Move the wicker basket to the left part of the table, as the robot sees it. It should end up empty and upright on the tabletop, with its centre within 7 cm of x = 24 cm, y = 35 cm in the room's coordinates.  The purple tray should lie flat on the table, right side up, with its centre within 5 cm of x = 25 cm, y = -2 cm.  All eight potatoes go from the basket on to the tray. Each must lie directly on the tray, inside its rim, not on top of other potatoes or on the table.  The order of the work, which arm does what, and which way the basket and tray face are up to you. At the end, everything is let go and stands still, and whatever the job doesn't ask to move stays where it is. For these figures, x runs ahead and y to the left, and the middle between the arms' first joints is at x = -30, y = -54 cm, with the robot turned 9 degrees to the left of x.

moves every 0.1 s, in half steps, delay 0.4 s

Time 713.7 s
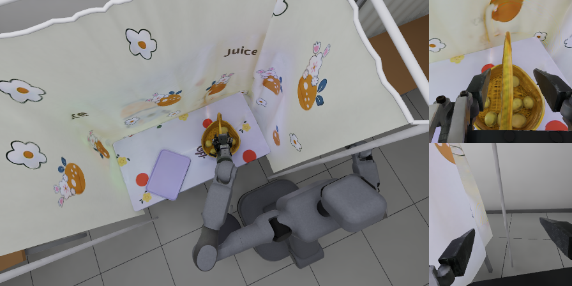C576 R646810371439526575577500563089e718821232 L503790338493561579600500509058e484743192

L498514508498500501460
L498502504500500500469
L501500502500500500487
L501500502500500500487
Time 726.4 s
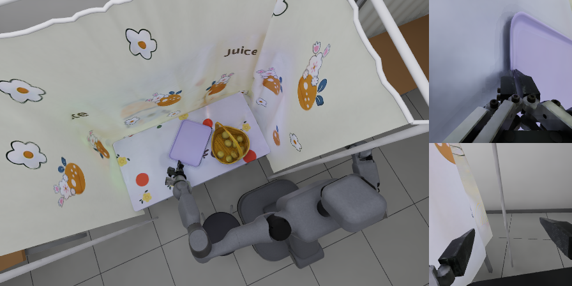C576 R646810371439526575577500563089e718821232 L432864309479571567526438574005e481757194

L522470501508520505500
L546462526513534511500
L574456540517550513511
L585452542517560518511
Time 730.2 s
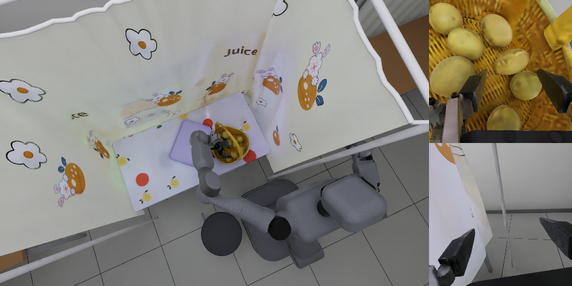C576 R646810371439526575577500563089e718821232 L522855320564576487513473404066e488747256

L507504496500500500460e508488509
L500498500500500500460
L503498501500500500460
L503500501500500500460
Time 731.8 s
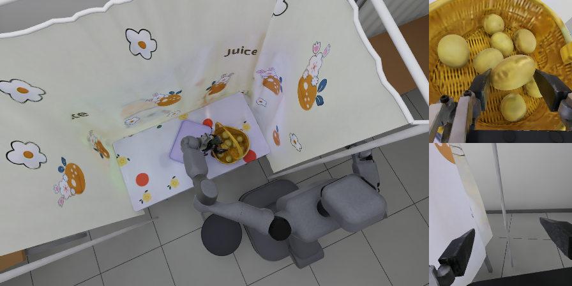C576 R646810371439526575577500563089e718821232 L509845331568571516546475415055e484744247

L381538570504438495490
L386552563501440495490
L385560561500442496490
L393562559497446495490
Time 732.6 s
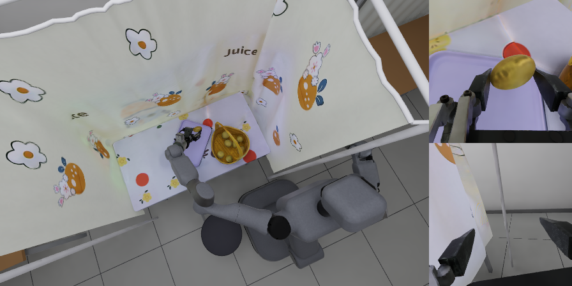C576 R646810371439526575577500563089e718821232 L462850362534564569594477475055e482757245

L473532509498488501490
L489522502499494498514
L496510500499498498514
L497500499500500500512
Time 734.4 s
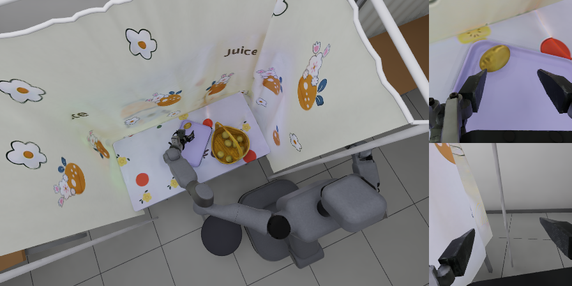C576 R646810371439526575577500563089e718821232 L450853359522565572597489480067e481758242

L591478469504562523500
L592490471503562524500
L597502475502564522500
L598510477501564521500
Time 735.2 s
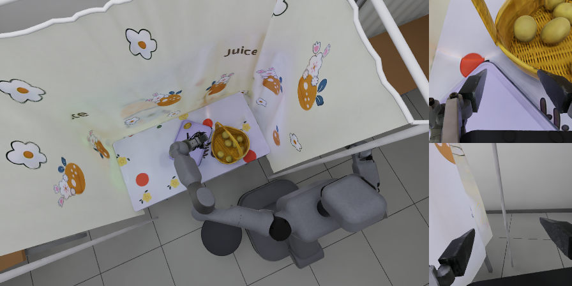C576 R646810371439526575577500563089e718821232 L486842343550576542542521412067e482742240

L562522487502540511500
L544518492501532509500
L521508497500518504500
L509502499e496514498
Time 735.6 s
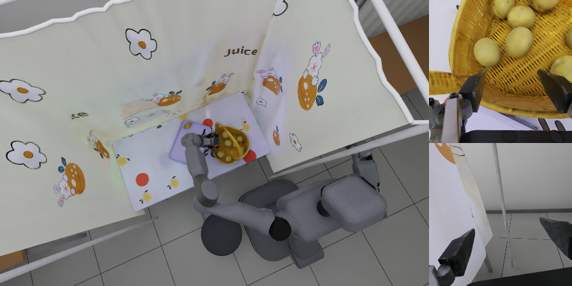C576 R646810371439526575577500563089e718821232 L503848338551583520498525403067e485740247

Le493514492
hold
hold
L497502499
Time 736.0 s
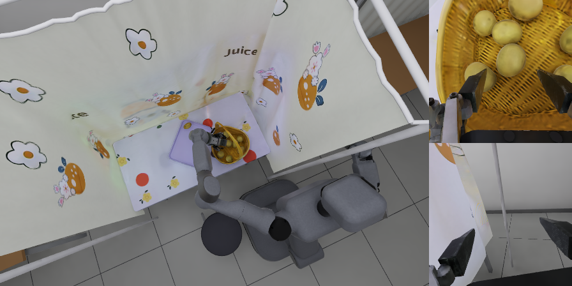C576 R646810371439526575577500563089e718821232 L511851337550586511478525406067e486741251

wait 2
L513528502501504502506
L528554504503508501506
L539562503500508500500
L534554503e498544513
L518526503500500500460e494536497
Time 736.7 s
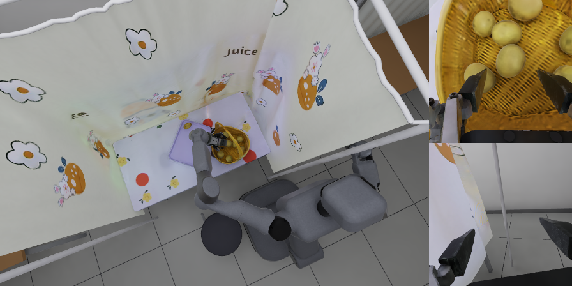C576 R646810371439526575577500563089e718821232 L511852337550586511478525406068e486743250

L507506500501500497460
L500496500502500499460
L502498499500500500460
L503498501500500500460
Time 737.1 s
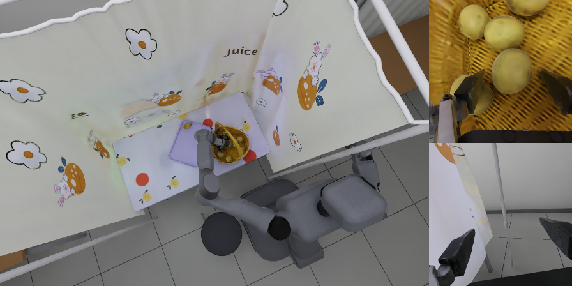C576 R646810371439526575577500563089e718821232 L517862337549587509474525407069e486748254

L503498501500500500460
hold
L484470500502496499490
L466440497503492498490
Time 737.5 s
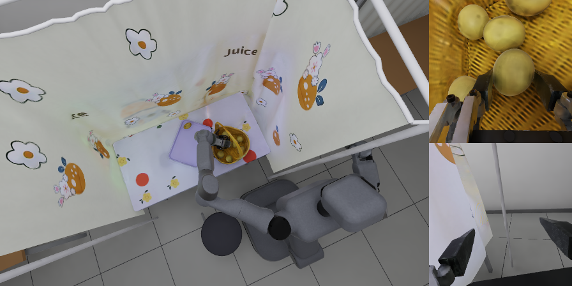C576 R646810371439526575577500563089e718821232 L517863337549586510474525407049e485750253

L436414514509480499490
L426406528511472498490
L413414542512468500490e487496454
L404426554510466501490e491504473
L394462560508462502490
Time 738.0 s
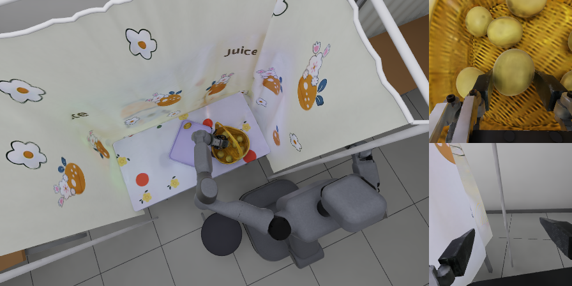C576 R646810371439526575577500563089e718821232 L512855337549586513479527406049e484748248

L385494561506458506490
L382526556501454506490
L384540555501452506490
L382556551502450508490
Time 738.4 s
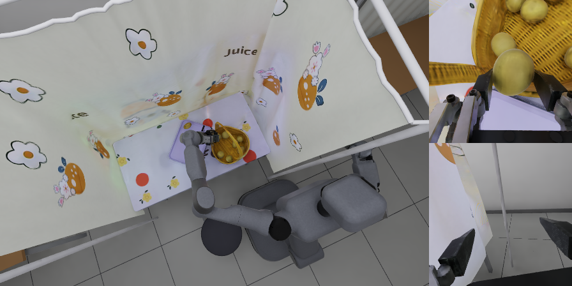C576 R646810371439526575577500563089e718821232 L495840346545584530501533406049e482746241

L385560549502450508490
L395560546501454506490
L399556546501456506490
L414546539501462506490
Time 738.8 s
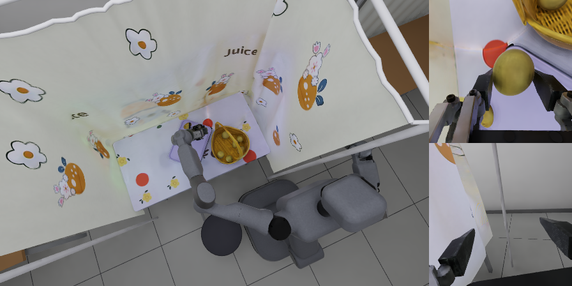C576 R646810371439526575577500563089e718821232 L472844358529585544530536411049e483750246

L430538532500470504490
L451538515499480503490
L500500500500500500490
L500500500500500500490
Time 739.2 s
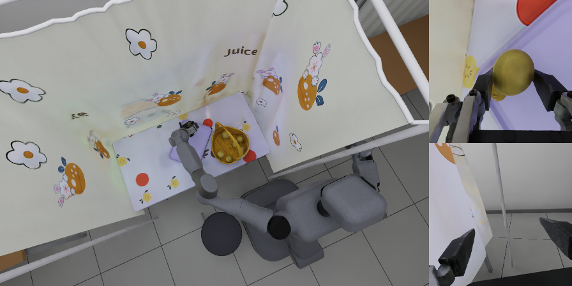C576 R646810371439526575577500563089e718821232 L452855368510585551554538425049e486757255

L477494509503490501490
L488496503
L497492502e500496500
hold
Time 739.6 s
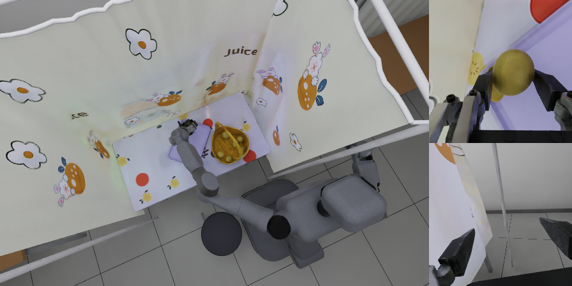C576 R646810371439526575577500563089e718821232 L451855370508585552557539428049e487758257

hold
L499498503
L499498503
hold
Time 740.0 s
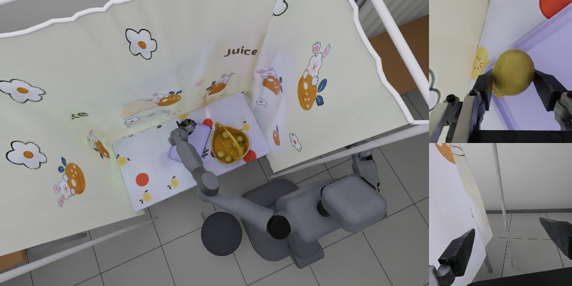C576 R646810371439526575577500563089e718821232 L449855370506585553560540430049e487759257

hold
L499486494
L498476485
L489486469
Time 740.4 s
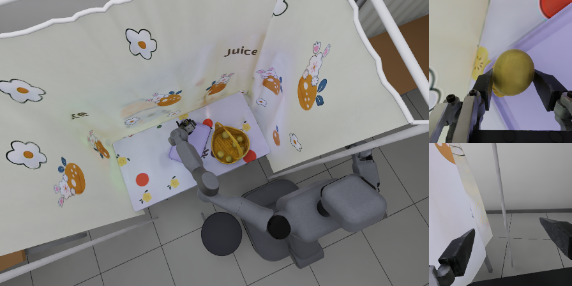C576 R646810371439526575577500563089e718821232 L448855370506584553560540430049e487758257

L482504457497500499490
L467522436497498502490
L454530422498496504490
L454534422497494502490
L464534435497494499490
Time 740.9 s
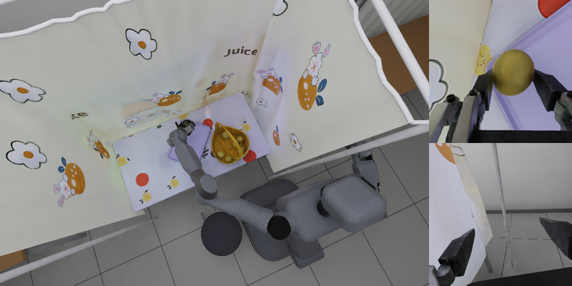C576 R646810371439526575577500563089e718821232 L447852367506584554560540430049e485756253

L480532463
L490536476498496501490
L497524490498498501514
L500514493497500499514
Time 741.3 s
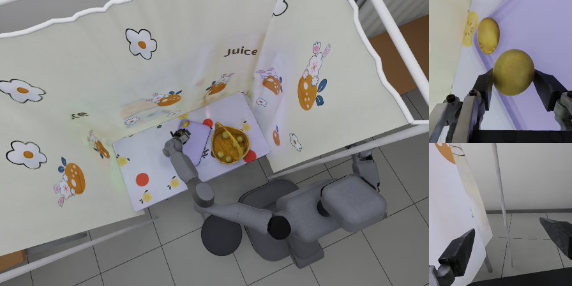C576 R646810371439526575577500563089e718821232 L438856353503585553561540432049e482756245

L500508496500500500512
L499504498500500500505
L501506495
L500504496
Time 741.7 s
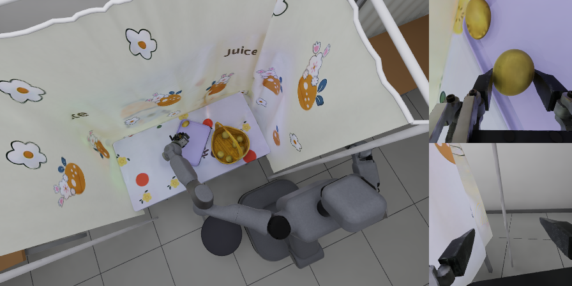C576 R646810371439526575577500563089e718821232 L436861350502585552562540433053e481758243

L500504496
L500504496
hold
hold
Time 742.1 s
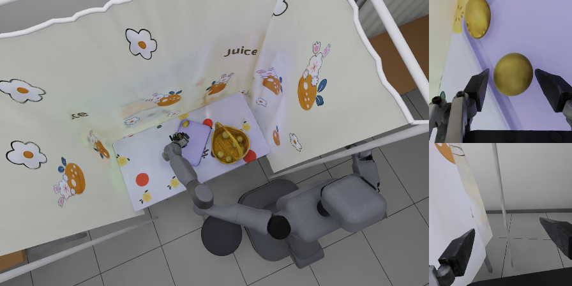C576 R646810371439526575577500563089e718821232 L436861350502585553562540433061e481758243

hold
L499480487
L499460475499502503500
L514454480499516514500
L538462489500530523500
L568454493500546528505
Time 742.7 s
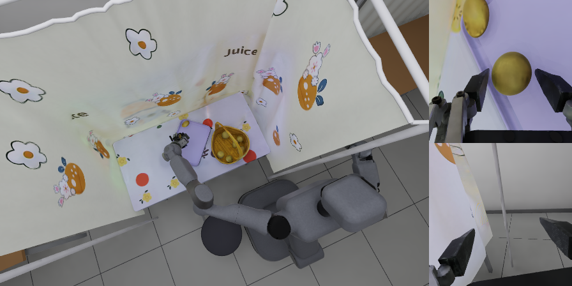C576 R646810371439526575577500563089e718821232 L436862349502585552562540433061e481757242

L582442489498556532505
L594436494500560532508
L599438495502562531505
L600448492501564530507
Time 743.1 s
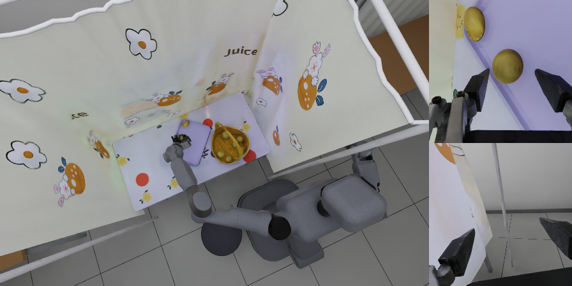C576 R646810371439526575577500563089e718821232 L439854344498586551546546424062e480750234

L600452497501564530505
L599464499503562528507
L599472499505564527505
L599486499505564527500
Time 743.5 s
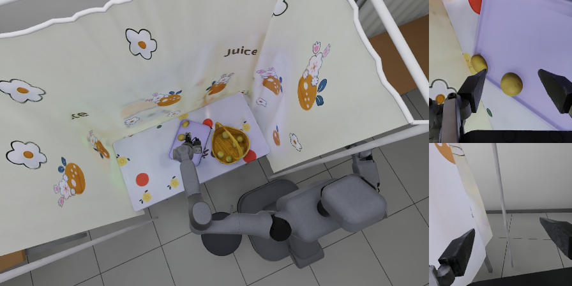C576 R646810371439526575577500563089e718821232 L455842342499586551498551414069e480742224

L600494504505562527500
L601510506507562528500
L600520508507562528500
L605536508509562527500
